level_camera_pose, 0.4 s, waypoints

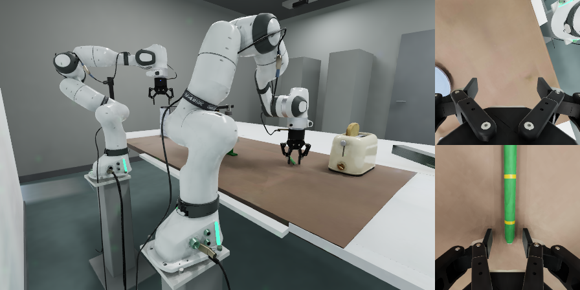R 371 311 1035, 0 100 0, 99 0 -11, 46. L -348 56 1412, -1 100 0, -97 -1 -24, 87. Camera 327, 0 22 98, 100 0 0
R593578509500600500599500489046 L413514603499600500403499476087

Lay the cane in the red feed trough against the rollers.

R594578509500600500599500489046 L413514603499600500403500476088
